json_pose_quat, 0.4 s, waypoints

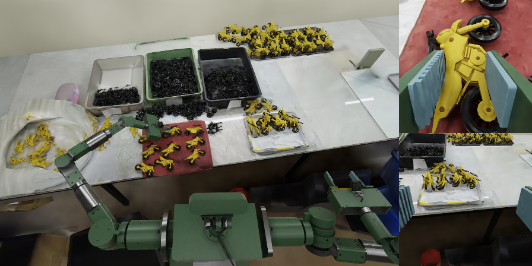R 179 -473 361, 92 -2 -39, -1 -100 4, 86. L 607 232 29, 19 -73 -65, -96 -27 2, 33. Camera -110 46 1136, 53 0 -85, -2 -100 -1
{"right": {"position": [0.179, -0.473, 0.361], "rotation": [0.019, 0.832, 0.007, 0.554], "gripper": 0.086}, "left": {"position": [0.607, 0.232, 0.029], "rotation": [0.258, 0.726, -0.548, 0.327], "gripper": 0.033}}

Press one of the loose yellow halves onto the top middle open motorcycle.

{"left": {"rotation": [0.260, 0.725, -0.548, 0.327], "gripper": 0.050}}
